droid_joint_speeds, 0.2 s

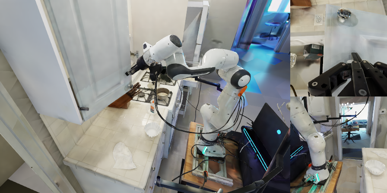R joints 44 -20 -16 -102 -36 124 41, 578 162 602, 77 -6 -64, 8 100 0, 0. Camera 230 888 1041, 25 -75 -61, -95 -31 0

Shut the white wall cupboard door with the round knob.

[-0.04, 0.33, -0.17, 0.30, 0.24, 0.11, -0.22, 1.00]
